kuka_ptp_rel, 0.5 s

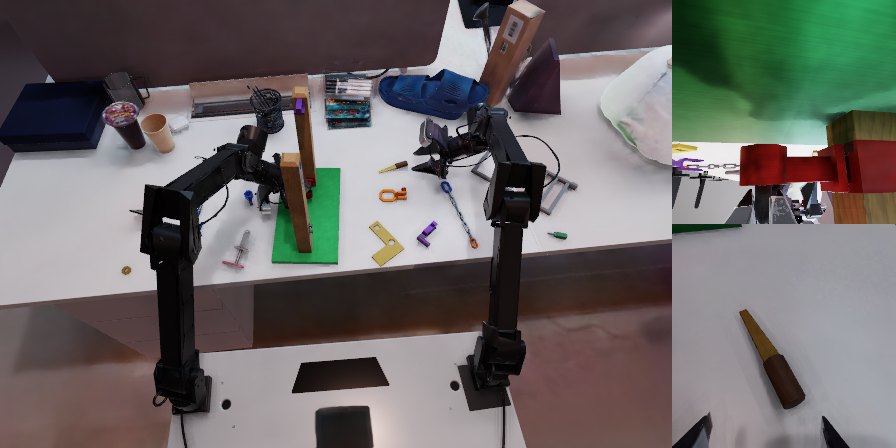R joints -11 146 130 -65 -54 -81, 536 -249 43, 21 78 -59, 97 -26 0, 50. L joints -17 127 99 -38 40 -125, 457 50 62, 10 -71 -69, 99 16 -3, 8. Camera -145 8 863, 52 -3 -85, -8 -100 -2

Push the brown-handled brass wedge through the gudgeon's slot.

R: GRIP(50.5)
L: PTP_REL {A1 -0.03, A2 -0.09, A3 -0.38, A4 0.47, A5 0.16, A6 -0.03}
L: GRIP(0.0)
